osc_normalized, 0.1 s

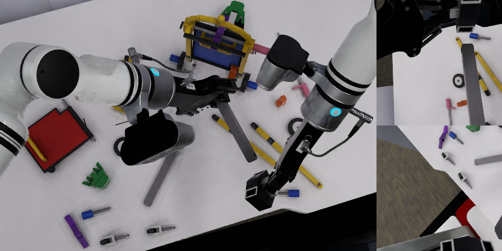R 226 -105 258, -42 47 -78, 58 -53 -62, 14. L 377 -60 262, -2 -65 -76, -3 76 -65, 16. Camera 163 50 978, 25 -7 -97, -27 -96 0

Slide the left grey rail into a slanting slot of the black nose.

[0.000, 0.000, 0.000, 0.000, 0.000, 0.000, 1.00, -0.037, -0.006, -0.015, 0.003, 0.001, 0.004, 1.00]
